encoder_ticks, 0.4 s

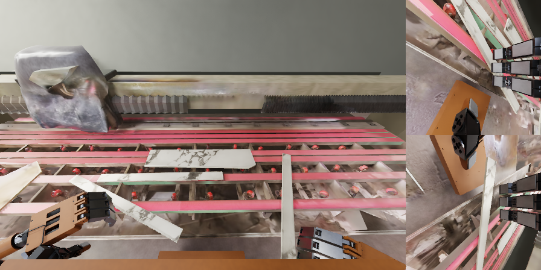R joints 39 -38 -71 -87 -14 -86 41, 132 -418 64, 5 3 -100, -98 -19 -5, 89, tips -131 -39 142, -192 -140 128, -170 -171 125, -144 -197 112. L joints -64 -79 -149 93 -122 -115 -83, 257 430 60, -3 1 -100, 98 -21 -4, 69, tips -133 53 134, -162 133 129, -136 159 128, -110 184 117. Torso joints 623. Base. Camera 84 1 716, 77 -1 -64, 0 -100 1
2496,1619,1237,1057,1892,1072,2512,89,-131,-39,142,-192,-140,128,-170,-171,125,-144,-197,112,1324,1154,348,3102,664,742,1107,69,-133,53,134,-162,133,129,-136,159,128,-110,184,117,623,0,0,2048

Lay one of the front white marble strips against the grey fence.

2496,1619,1237,1057,1892,1072,2512,88,-131,-39,142,-192,-140,128,-170,-171,125,-144,-196,112,1324,1154,348,3102,664,742,1107,68,-133,53,134,-161,132,130,-136,159,128,-110,183,117,623,20,0,2049
